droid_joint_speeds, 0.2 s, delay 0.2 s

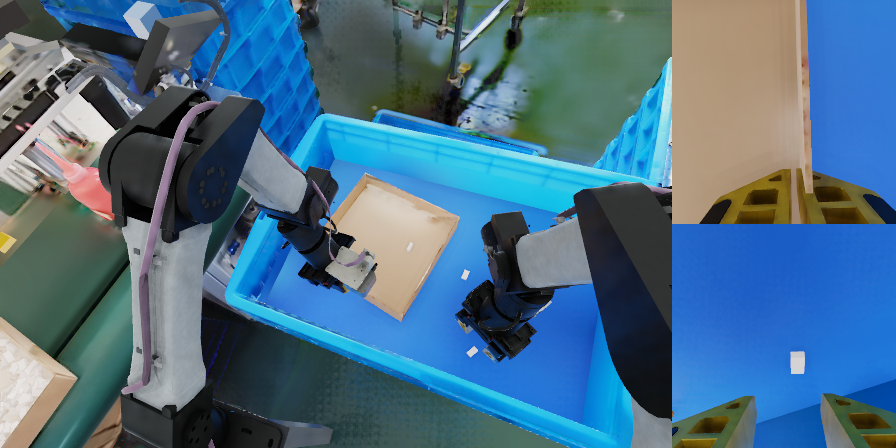R joints 22 128 55 -25 -12 57, 248 -94 59, -19 15 -97, -59 -81 0, 33. L joints -3 136 59 -21 26 105, 290 141 38, -14 -44 -89, -96 29 1, 2. Camera 80 -20 744, 40 28 -87, 30 -94 -16

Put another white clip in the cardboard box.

[0.00, -0.01, 0.01, -0.02, 0.00, -0.03, 0.65, 0.00, 0.00, 0.00, 0.00, 0.00, 0.00, 0.98]
